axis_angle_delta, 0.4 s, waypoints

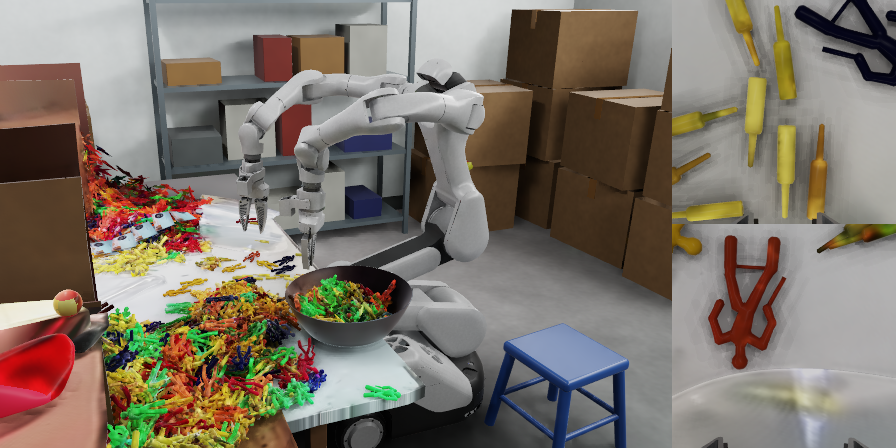R 542 -247 82, 2 -3 -100, 82 -57 4, 50. L 442 54 59, 4 -3 -100, -59 -80 0, 22. Camera 975 1743 833, -33 -88 -34, -94 35 0

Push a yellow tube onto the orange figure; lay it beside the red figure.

right position: -0.5 4.7 -2.2; rotation: 0.09 0.05 -0.99 24.9; gripper: 5.1
left position: 0.0 0.0 0.0; gripper: 2.4
